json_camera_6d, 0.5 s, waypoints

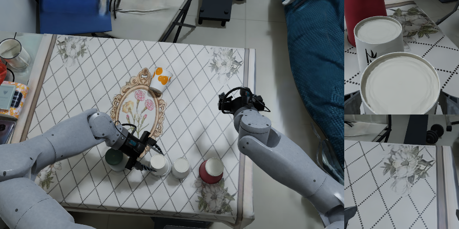R 217 -69 996, 2 -50 87, 100 3 -1, 81. L -52 166 1025, 75 52 40, -42 85 -31, 60. Camera 1095, 0 -34 -94
{"right": {"position": [0.217, -0.069, 0.996], "rotation": [0.017, -0.868, -0.497, 1.000, 0.026, -0.010], "gripper": 0.081}, "left": {"position": [-0.052, 0.166, 1.025], "rotation": [0.505, -0.060, -0.861, -0.423, 0.852, -0.308], "gripper": 0.060}}

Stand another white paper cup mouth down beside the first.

{"right": {"position": [0.218, -0.069, 0.996], "rotation": [0.018, -0.867, -0.497, 1.000, 0.027, -0.012], "gripper": 0.083}, "left": {"position": [-0.051, 0.170, 1.030], "rotation": [0.505, -0.061, -0.861, -0.424, 0.851, -0.309], "gripper": 0.054}}
